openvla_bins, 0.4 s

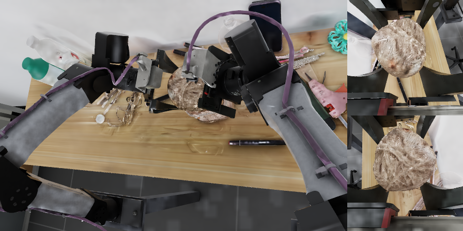R 101 -60 631, -53 1 85, 20 -97 13, 85. L 21 -63 657, 99 15 4, -15 98 -12, 85. Camera 703, -42 -21 -88

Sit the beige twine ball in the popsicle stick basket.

128 123 127 130 128 127 255 126 124 126 128 128 127 255
